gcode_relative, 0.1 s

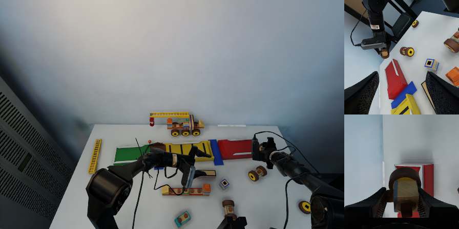R 372 -357 130, 74 -12 -66, -66 -1 -75, 42. L 256 -50 187, 4 -94 -32, -61 23 -76, 72. Camera -112 80 872, 70 2 -72, 1 -100 -1

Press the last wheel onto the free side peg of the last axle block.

T1 G91 G1 X-4.0 Y22.1 Z4.6 A-2.6 B-1.8 C6.3 S0.0
T2 G91 G1 X-4.2 Y2.7 Z0.1 A0.1 B0.2 C-1.1 S73.7
